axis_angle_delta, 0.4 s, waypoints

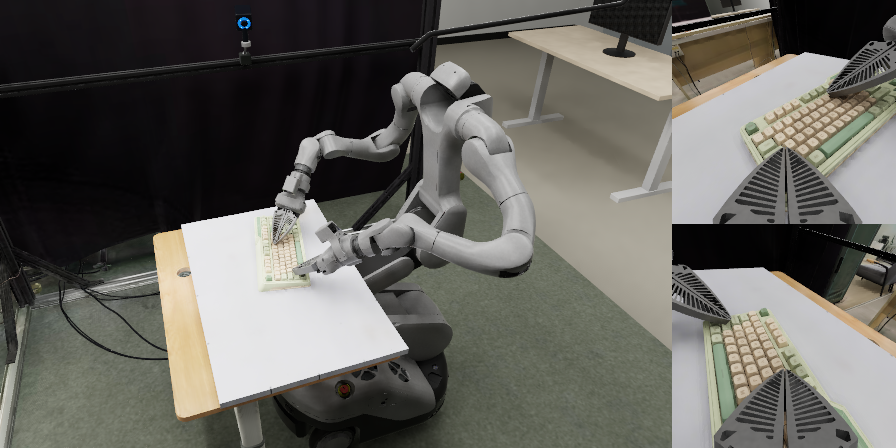R 513 -106 67, 55 57 -61, 79 -59 16, 0. L 489 58 62, 61 -52 -59, -71 -70 -11, 0. Camera 790 1256 1074, -28 -78 -56, -94 34 0

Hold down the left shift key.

right position: -0.3 -0.9 1.5; rotation: -0.35 -0.21 -0.91 1.3
left position: 0.0 0.0 0.2; rotation: 0.48 0.87 0.15 0.7
